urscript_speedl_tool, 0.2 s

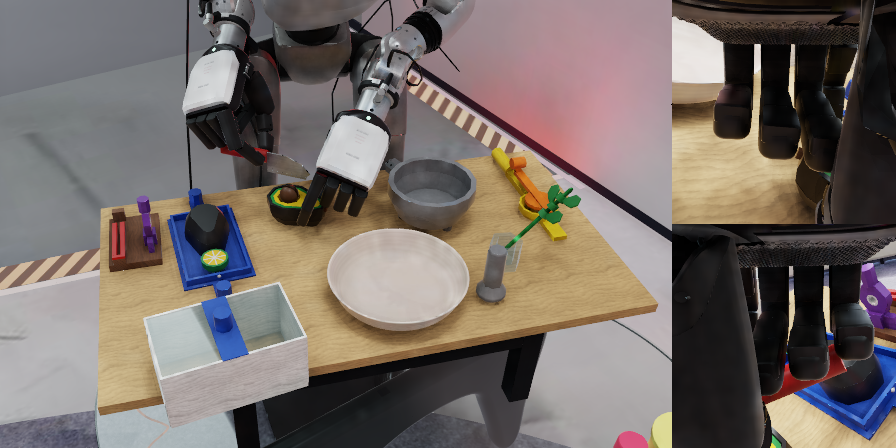R -111 592 921, 54 82 -19, -33 -1 -94, 17, tips 5 96 210, -9 158 198, -14 78 131, -32 79 122, -51 87 115. L -34 672 896, -65 73 23, 34 1 94, 45, tips -54 -82 192, -71 -180 185, -50 -79 119, -66 -78 108, -83 -83 96. Camera 874, 0 62 79, 100 0 0

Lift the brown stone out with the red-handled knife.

speedl(in_tool([-0.017, 0.000, 0.026, 0.00, 0.01, 0.00]), a=5) # right
rq_move(255) # right
set_thumb([0.000, 0.000, 0.000]) # right
set_index([0.000, 0.000, 0.000]) # right
set_middle([0.000, 0.000, 0.000]) # right
set_ring([0.000, 0.000, 0.000]) # right
set_little([0.000, 0.000, 0.000]) # right
speedl(in_tool([0.000, 0.000, 0.000, 0.00, 0.00, 0.00]), a=5) # left
rq_move(194) # left
set_thumb([0.000, 0.000, 0.000]) # left
set_index([0.000, 0.000, 0.000]) # left
set_middle([0.000, 0.000, 0.000]) # left
set_ring([0.000, 0.000, 0.000]) # left
set_little([0.000, 0.000, 0.000]) # left
